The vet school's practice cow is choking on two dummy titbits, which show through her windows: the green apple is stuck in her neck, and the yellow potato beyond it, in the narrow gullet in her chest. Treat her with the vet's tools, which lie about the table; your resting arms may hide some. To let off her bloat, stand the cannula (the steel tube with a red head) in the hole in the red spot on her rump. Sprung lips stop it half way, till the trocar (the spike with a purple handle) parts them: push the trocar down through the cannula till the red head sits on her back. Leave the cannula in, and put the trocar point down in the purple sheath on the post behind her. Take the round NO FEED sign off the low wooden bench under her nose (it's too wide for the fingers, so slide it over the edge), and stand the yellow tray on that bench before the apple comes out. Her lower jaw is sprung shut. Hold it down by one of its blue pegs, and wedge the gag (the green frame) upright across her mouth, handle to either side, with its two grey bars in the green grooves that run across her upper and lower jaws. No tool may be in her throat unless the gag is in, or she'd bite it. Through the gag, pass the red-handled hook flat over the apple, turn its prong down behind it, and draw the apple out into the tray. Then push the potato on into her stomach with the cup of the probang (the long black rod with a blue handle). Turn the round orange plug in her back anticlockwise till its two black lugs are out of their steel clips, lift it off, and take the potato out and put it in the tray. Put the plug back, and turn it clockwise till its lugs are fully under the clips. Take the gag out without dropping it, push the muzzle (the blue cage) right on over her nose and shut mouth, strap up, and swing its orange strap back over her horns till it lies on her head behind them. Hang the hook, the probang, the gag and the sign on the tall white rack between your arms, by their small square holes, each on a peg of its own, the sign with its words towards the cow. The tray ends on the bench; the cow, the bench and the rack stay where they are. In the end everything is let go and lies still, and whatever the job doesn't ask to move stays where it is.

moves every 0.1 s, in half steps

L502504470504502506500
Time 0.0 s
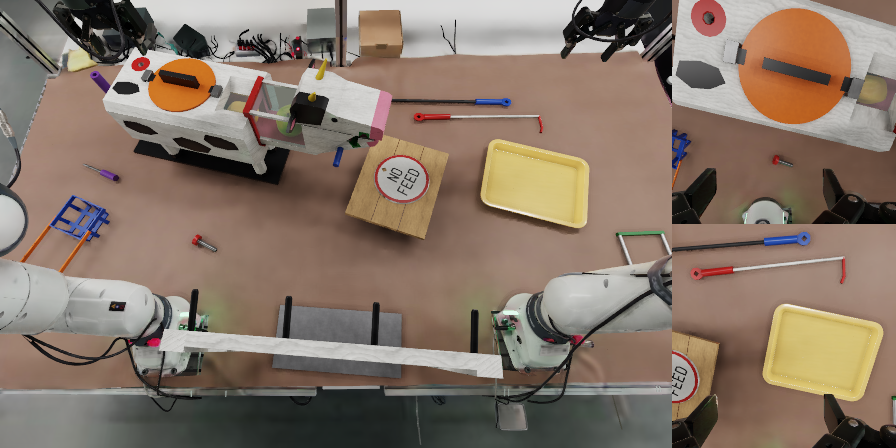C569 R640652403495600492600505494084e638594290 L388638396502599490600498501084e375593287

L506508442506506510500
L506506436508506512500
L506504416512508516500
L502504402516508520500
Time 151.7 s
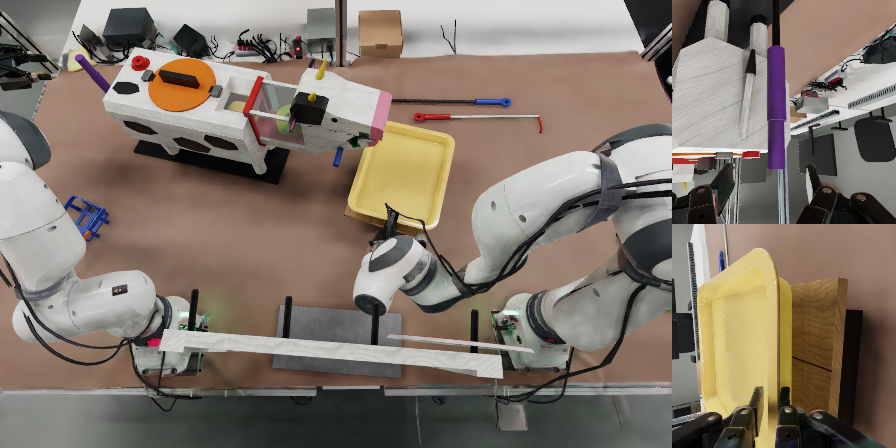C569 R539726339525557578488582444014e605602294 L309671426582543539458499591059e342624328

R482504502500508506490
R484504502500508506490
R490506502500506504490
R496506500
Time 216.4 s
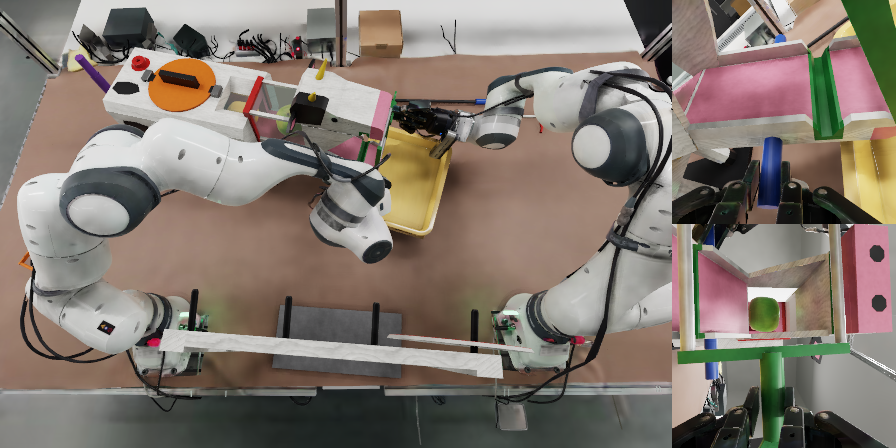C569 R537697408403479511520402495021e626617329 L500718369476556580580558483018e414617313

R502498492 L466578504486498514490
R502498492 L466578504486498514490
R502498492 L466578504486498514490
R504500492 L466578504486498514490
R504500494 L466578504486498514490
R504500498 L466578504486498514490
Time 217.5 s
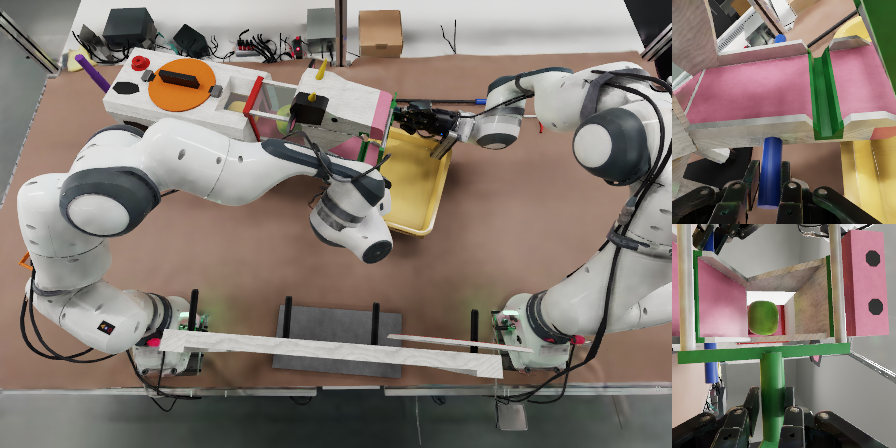C569 R537697407403479509521402496021e626618329 L500718369476556580580558483018e414617313

L466578504486498514490
L466578504486498514490
L466578504486498514490
L466578504486498514490
L466578504486498514490
L466578504486498514490
L466578504486498514490
L466578504486498514490
L466578504486498514490
L466578504486498514490
R488498502 L466578504486498514490
R476496506 L466578504486498514490
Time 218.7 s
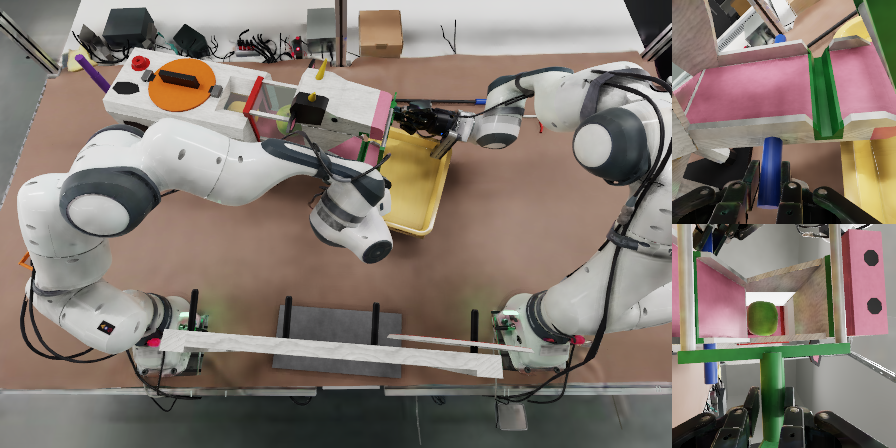C569 R537697407403478509521402497021e626618330 L500718369476556580580558483018e414617313

R464496508 L466578504486498514490
R458496512 L466578504486498514490
R466502512 L466578504486498514490
R468502514 L466578504486498514490
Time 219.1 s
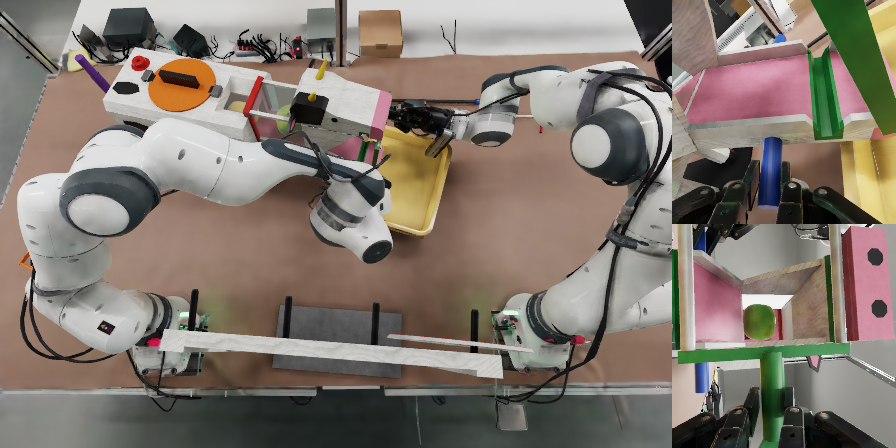C569 R532696407403477507522403496021e625618330 L500718369476556580580558483018e414617313

R470504516498504496490 L466578504486498514490
R470504516498506496490 L466578504486498514490
R472504516498506496490 L466578504486498514490
R472502516498506498490 L466578504486498514490
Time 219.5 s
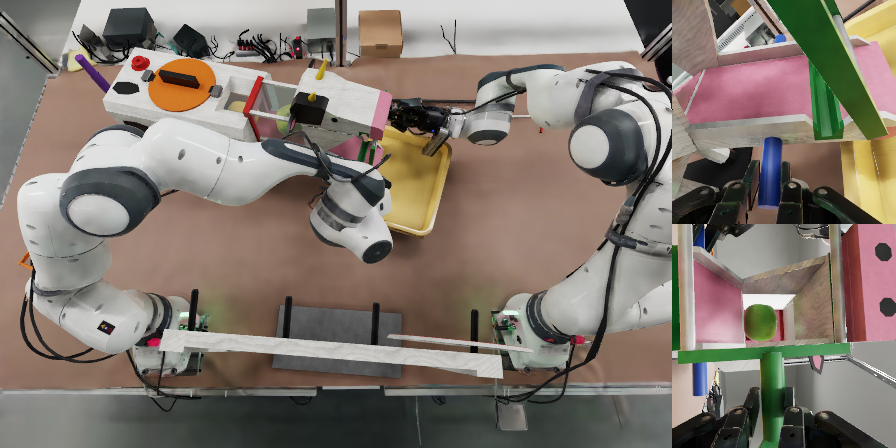C569 R530695407403478506521402496021e625619330 L500718369476556580580558483018e414617313

R472502516498506498490 L466578504486498514490
R472502518498508498490 L466578504486498514490
R472502518498508498490 L466578504486498514490
R476502518498508498490 L466578504486498514490
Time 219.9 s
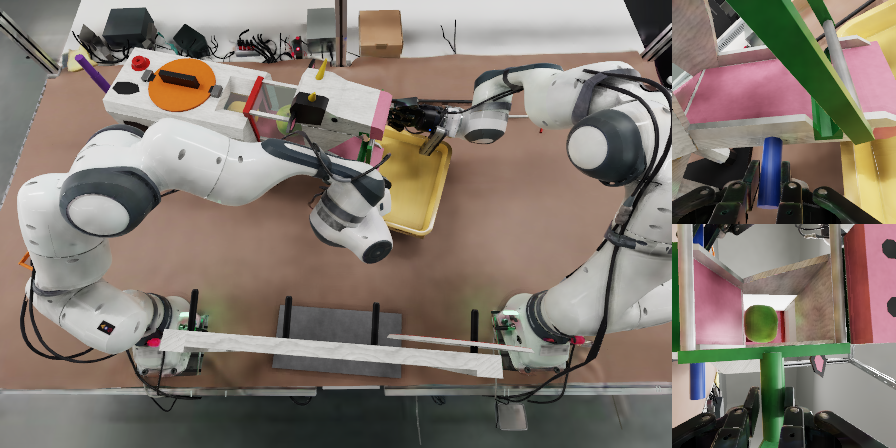C569 R527695408402479505521402496021e624619331 L500718369476556580580558483018e414617313

R482502518498508500490 L466578504486498514490
R486504518498508500490 L466578504486498514490
R488504516496508500490 L466578504486498514490
R488504516496508500490 L466578504486498514490
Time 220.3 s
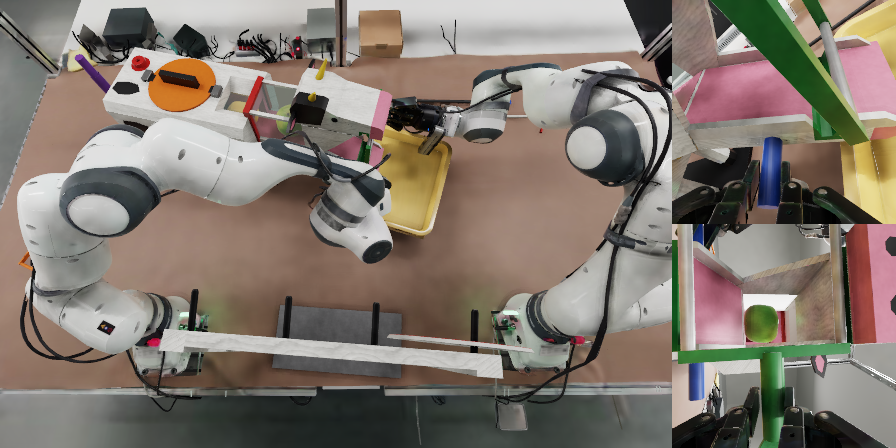C569 R527695408402479505521402496021e624619331 L500718369476556580580558483018e414617313

R488504516498508500490 L466578504486498514490
R488502514498510500490 L466578504486498514490
R488502514498510500490 L466578504486498514490
R488502514498510500490 L466578504486498514490
R490502514498510500490 L466578504486498514490
R490502514498510500490 L466578504486498514490
R490502510498508500490 L466578504486498514490
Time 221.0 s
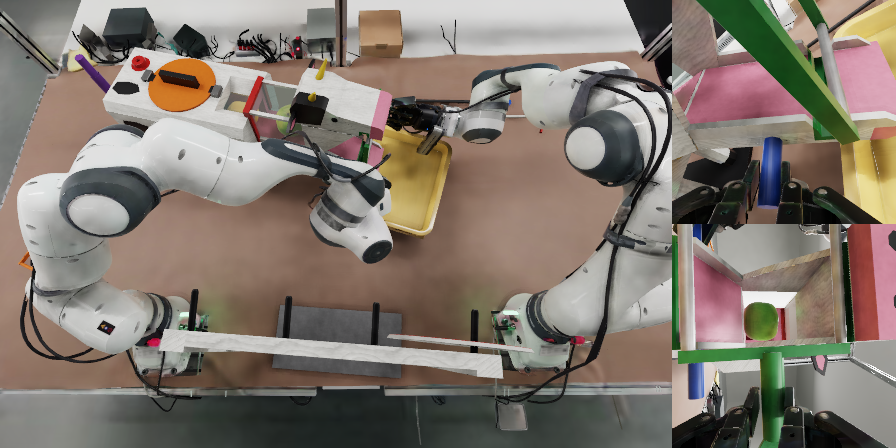C569 R526695408402479506521402497021e623620331 L500718369476556580580558483018e414617313

R494502510498506500490 L466578504486498514490
R494502510498506500490 L466578504486498514490
R496502510498506500490 L466578504486498514490
R496502510498506500490 L466578504486498514490
R496502510498506500490 L466578504486498514490
R496502510500506500490 L466578504486498514490
R496502510500506500490 L466578504486498514490
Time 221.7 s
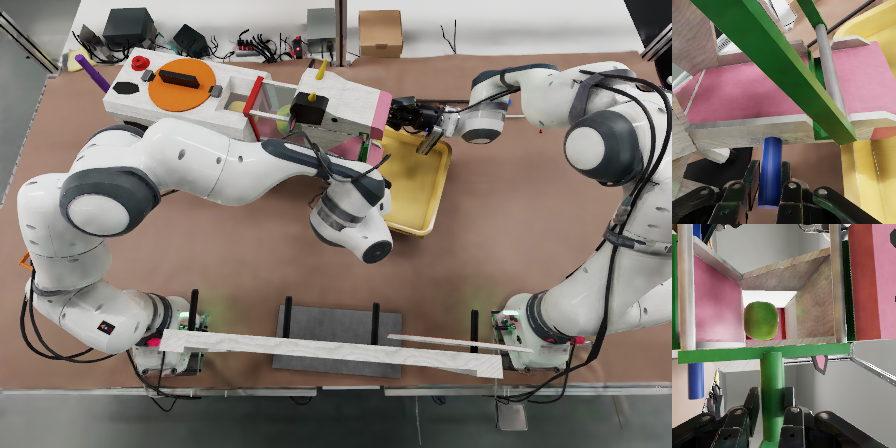C569 R526695409403479507521402497021e623620331 L500718369476556580580558483018e414617313

R496502508 L466578504486498514490
R496502508 L466578504486498514490
R496502508 L466578504486498514490
R496502506 L466578504486498514490
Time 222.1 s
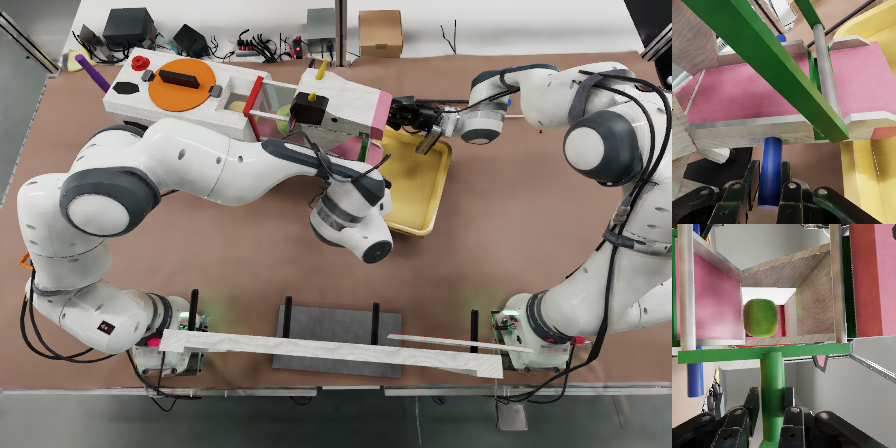C569 R526695409403478508521402497021e623620331 L500718369476556580580558483018e414617313

L466578504486498514490
L466578504486498514490
L466578504486498514490
L466578504486498514490
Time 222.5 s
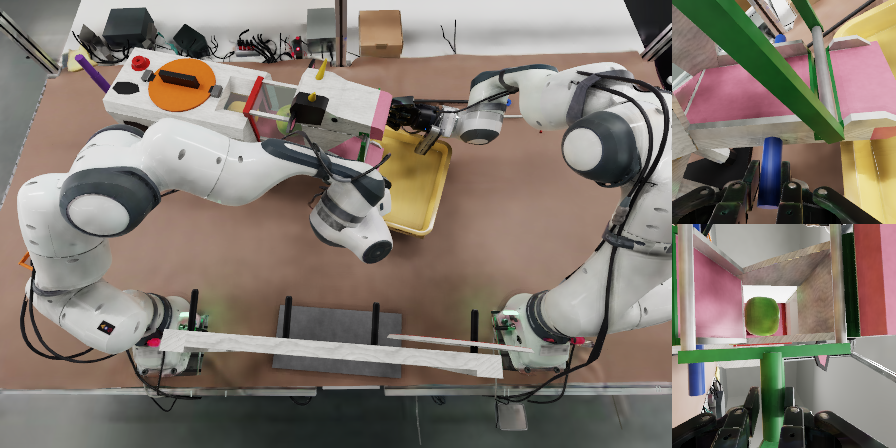C569 R525696410403479509521402497021e622620331 L500718369476556580580558483018e414617313

L466578504486498514490
L466578504486498514490
L466578504486498514490
L466578504486498514490
R500490498 L466578504486498514490
R500482498 L466578504486498514490
R500476498 L466578504486498514490
R500468498498500498490 L466578504486498514490
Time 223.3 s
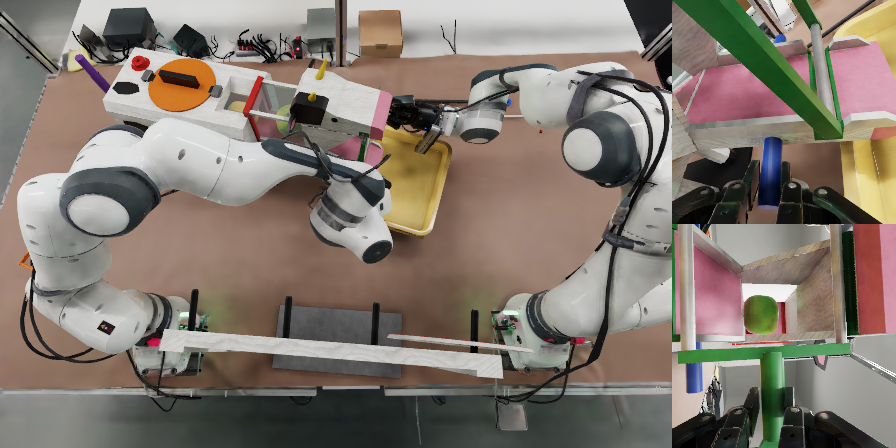C569 R525695410403479509521402495021e622620331 L500718369476556580580558483018e414617313

R500464496 L466578504486498514490
R500460494 L466578504486498514490
R500466494 L474568502484498506490
R500476492 L480560500482498496490
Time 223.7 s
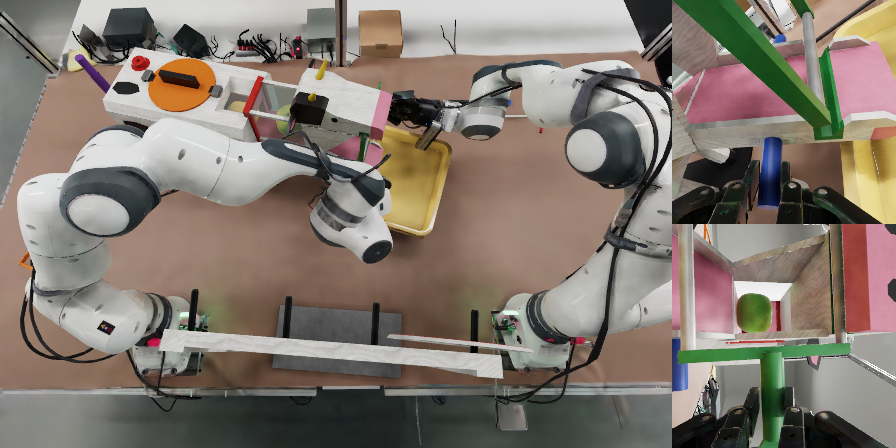C569 R525692411403479508521402494021e622618329 L500718369476556580580558483018e414617313

R500484490494498498490 L488550498480500486490
R502490490494498498490 L496540496476500474490
R502492490494498498490 L500532494474500468490
R502492490494498498490 L504524494474502466490
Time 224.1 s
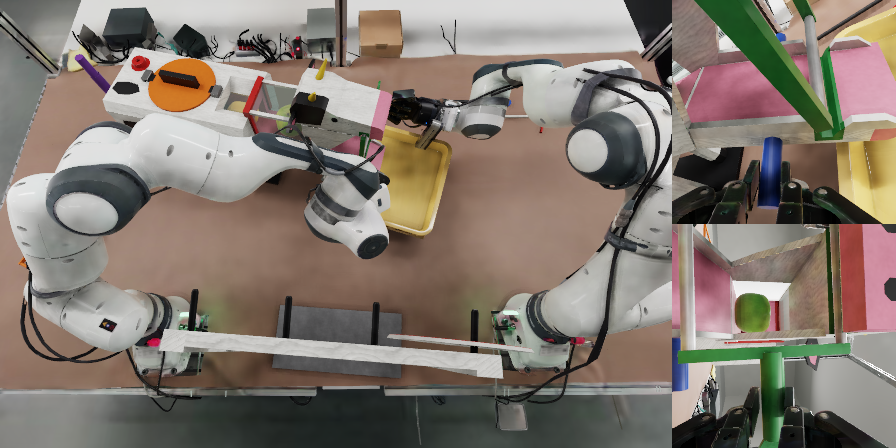C569 R525691411403479508521402494021e622618329 L500717369482561577585549482018e410614312

R502492490494498498490 L504518494478502472490
R502492490 L502512494482502480490
R502490488 L500506494484504486490
R502490488 L500500494486504492490
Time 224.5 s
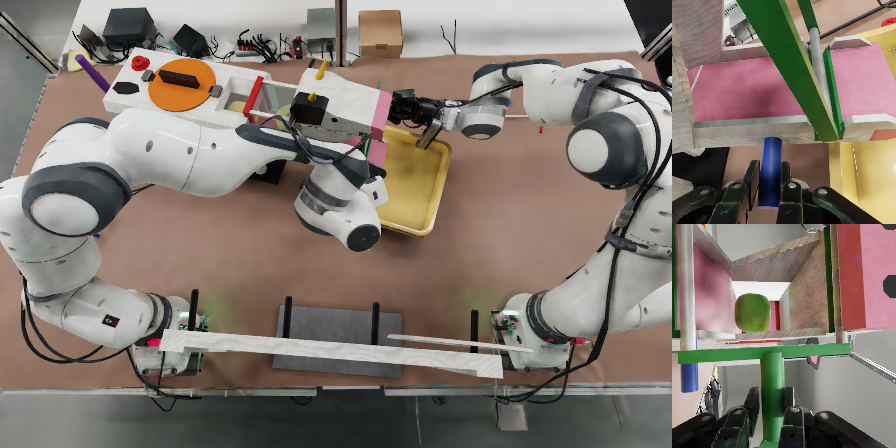C569 R525691411403479509520402496021e623618329 L501715369487565575590540480018e406611311

R502490488 L500504496488504494490
R502490490 L498500496490504496490
R500490490 L498496496490504498490
R500490490 L500492496492506498490
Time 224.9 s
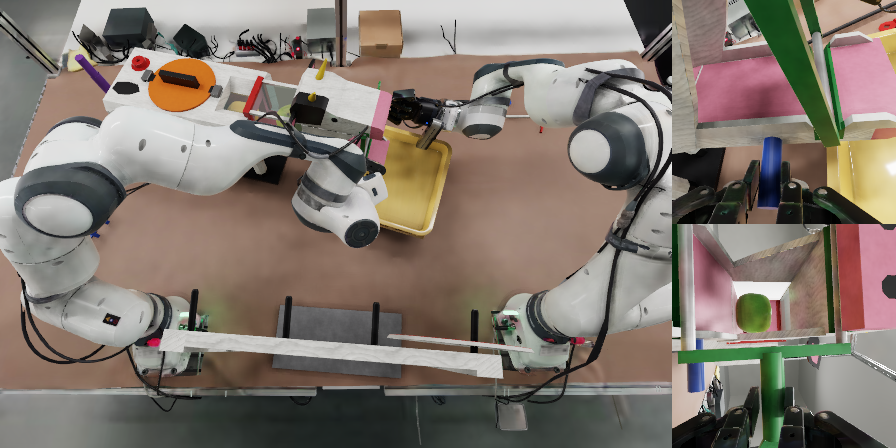C569 R525691411402480509520402497021e623617328 L502713369489567573591536480018e405609310

R500490490 L498494496492506500490
R500490490 L498490496492506500490
R500490490 L498488496492506500490
R500490490 L498486496492506500490
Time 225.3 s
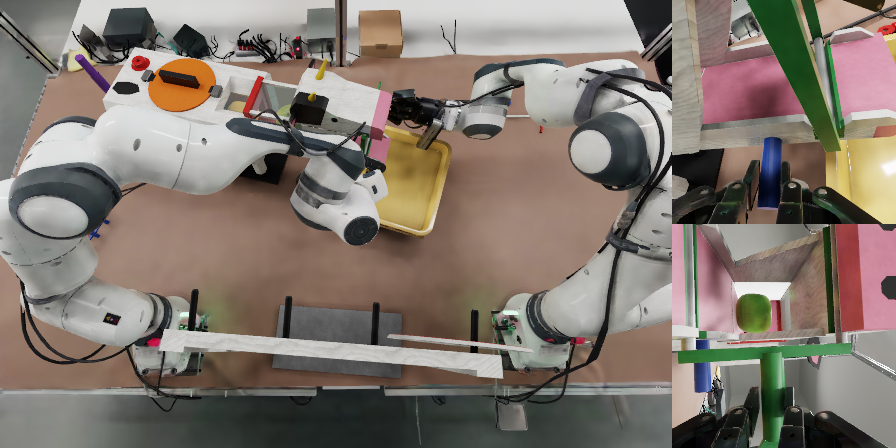C569 R525691411402481509519402497021e623617328 L502712369490568573592535480018e404609310

R500490492 L498486494494508500490
R502494494 L498490496494508502490
R502494494 L498490496496508502490
R502494494 L498490496496508502490
R502494494 L498490496496508502490
R502494494 L498490496496508502490
R502494494 L498490496496508502490
R502494494 L498490496496508502490
R502494494 L498490496496508502490
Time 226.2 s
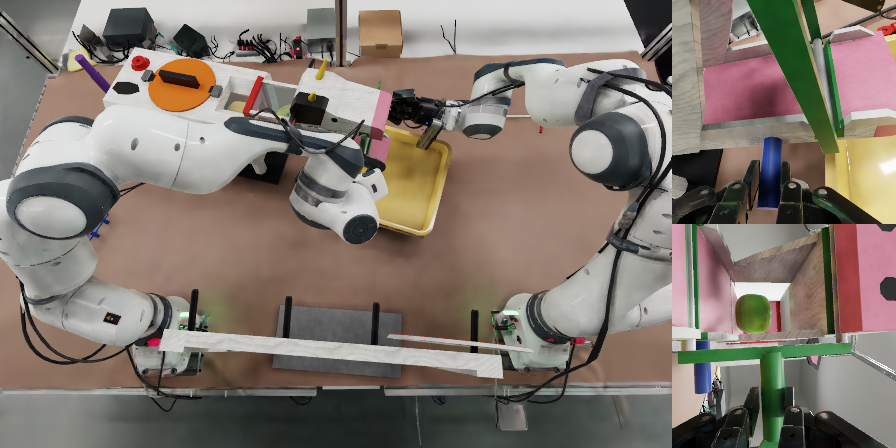C569 R525690411402481509519402497021e623616328 L502711369490568572592534480018e403608310

R502494494 L498490496496508502533
R502494494 L498490496496508502533
R502494494 L498490496496508502533
R502494494 L494490496496506504523
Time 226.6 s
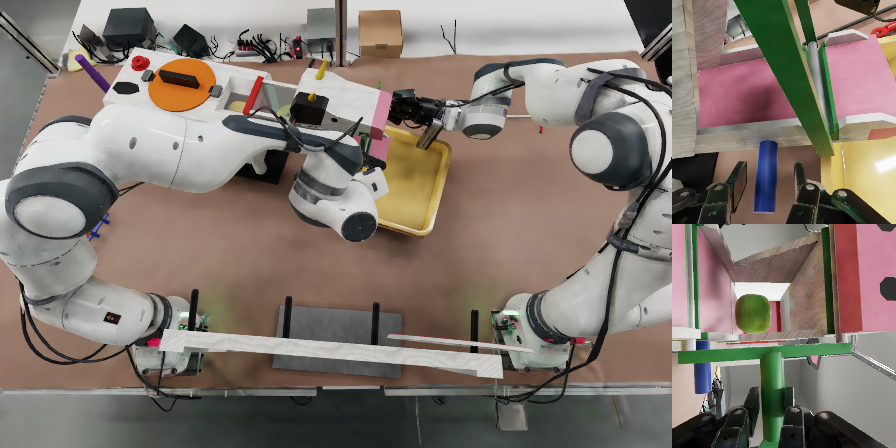C569 R525690411402481509519402497021e623616328 L503711369493569572592533478045e403608310

R502494494 L488492492498504506511
R502494494 L486496488
R502494494 L486502486
R502494494 L486504486
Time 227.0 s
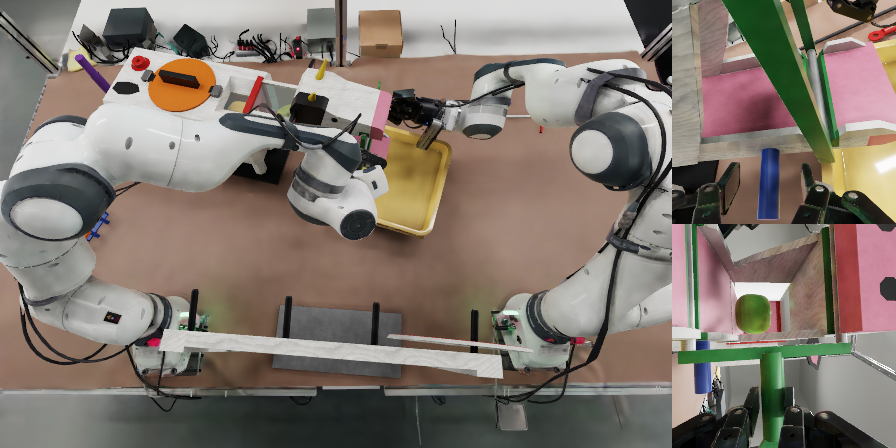C569 R525690411402481509519402497021e623616328 L504709370493569572591533477051e402607309

R502494494 L486506486
R502494494 L486506486
R502494494 L486506486
R502494494 L486506486
R502494494 L490484466
R502494494 L494462450
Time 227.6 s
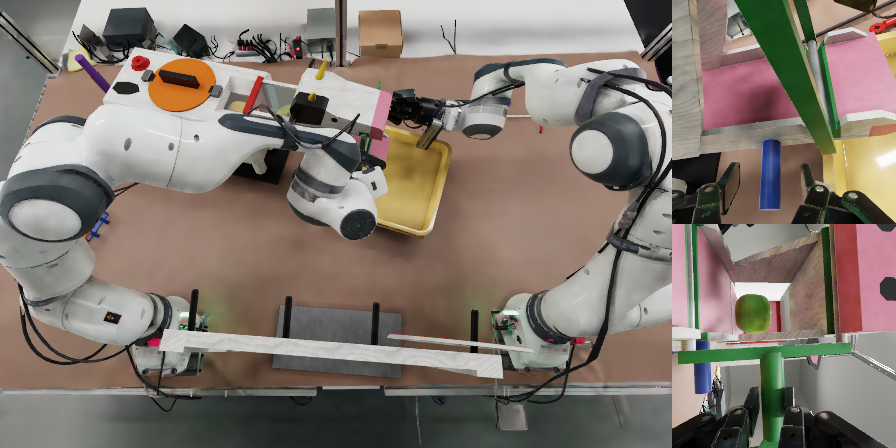C569 R525690411402481509519402497021e623616328 L503710368492571570591534476051e402607308

R502494494500498502530 L498438436
R502494494500498502530 L500422428
R502494494500498502530 L496432440504500504500
R524504494502500500523 L472430452500498510500
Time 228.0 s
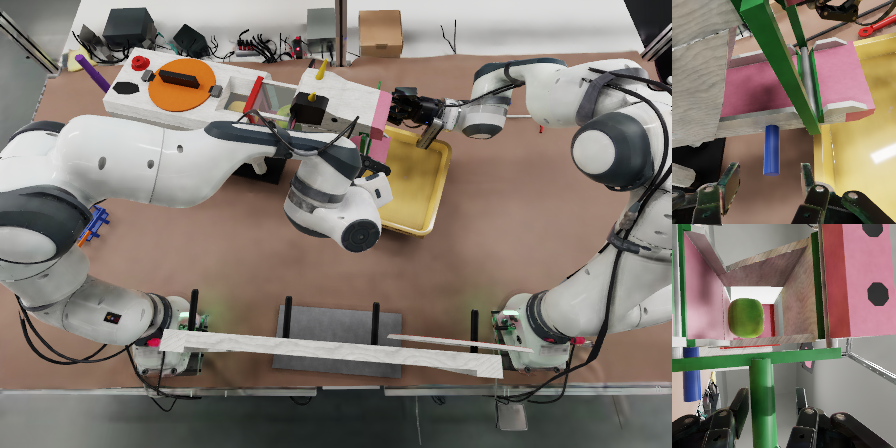C569 R525688410403479508521402498039e623616327 L504702359493571570591533475051e401602301

R550520498502502498512 L454432464494496518500
R564534502 L446436474492494520500
R584540502504502496500 L432438488490498522500
R594546500508502494500 L420444496488502526500
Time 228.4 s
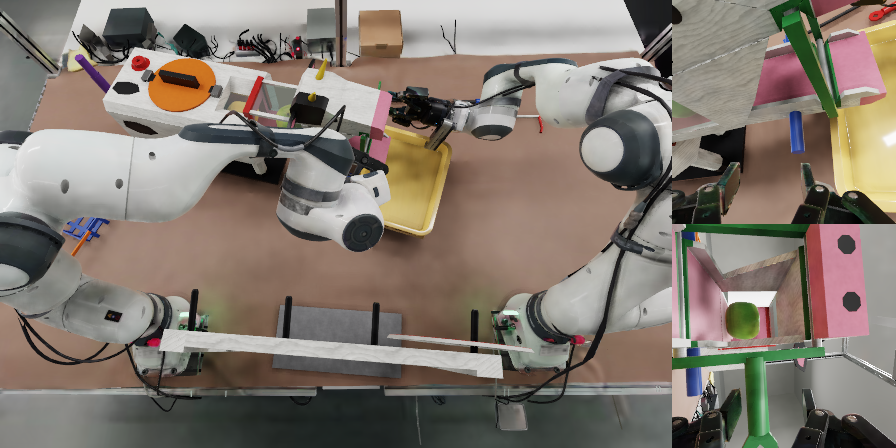C569 R532688408403477507523403498051e626614327 L497692353485574565588541474051e397598291

R586544500508502492500 L422454502490504524500
R582542494522500488500 L420462508490508522500
R578538488536498482500 L420470506490514520500
R564534484548494478500 L418476508492516518500
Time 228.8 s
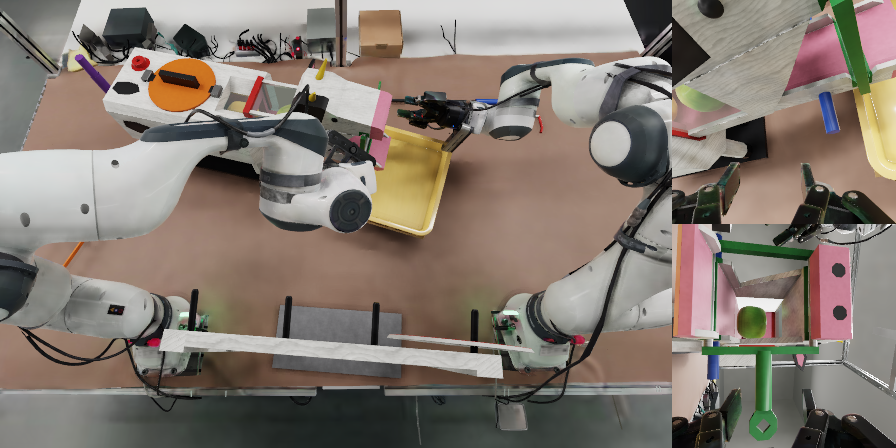C569 R544690406402480503519402490051e630614326 L487687354480578559581547465051e392594279

R552528486554494476500 L416474512494518518500
R540524486556494478500 L408472520496520518500
R534524488556494478500 L402470526496524518500
R526526494542496482500 L424476520498518512500
